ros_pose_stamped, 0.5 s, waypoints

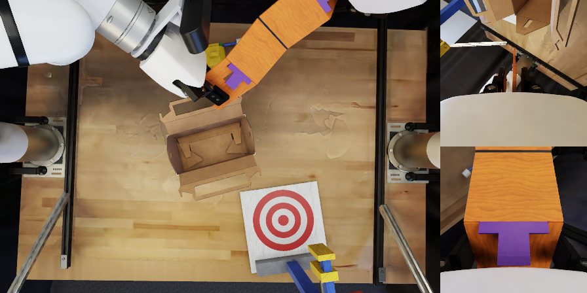R 254 -134 410, 29 50 -82, 40 71 58, 82. L 98 21 310, -41 -71 -57, 81 0 -58, 20. Camera -20 20 860, 3 0 -100, 2 -100 0
right_pose: {position: {x: 0.2540, y: -0.1337, z: 0.4097}, orientation: {x: 0.244, y: 0.921, z: 0.293, w: 0.080}}
right_gripper: {position: 0.0817}
left_pose: {position: {x: 0.0983, y: 0.0212, z: 0.3104}, orientation: {x: 0.539, y: 0.704, z: -0.458, w: 0.060}}
left_gripper: {position: 0.0200}

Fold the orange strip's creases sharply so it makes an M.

right_pose: {position: {x: 0.2536, y: -0.1328, z: 0.4085}, orientation: {x: 0.239, y: 0.922, z: 0.296, w: 0.069}}
right_gripper: {position: 0.0401}
left_pose: {position: {x: 0.1003, y: 0.0202, z: 0.3097}, orientation: {x: 0.547, y: 0.698, z: -0.457, w: 0.066}}
left_gripper: {position: 0.0000}
